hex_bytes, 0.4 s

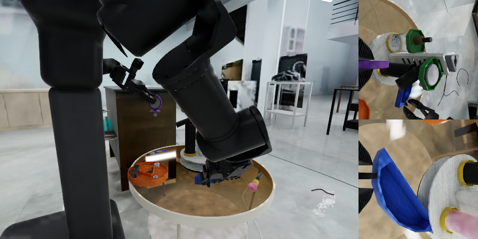R 106 332 567, -15 74 65, 97 0 22, 31. L -123 96 890, 77 54 -35, -41 0 -91, 10. Camera 377, 0 21 98, 100 -1 0

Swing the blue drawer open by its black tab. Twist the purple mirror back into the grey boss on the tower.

80180876D800800800AB1800800800800800800FFF
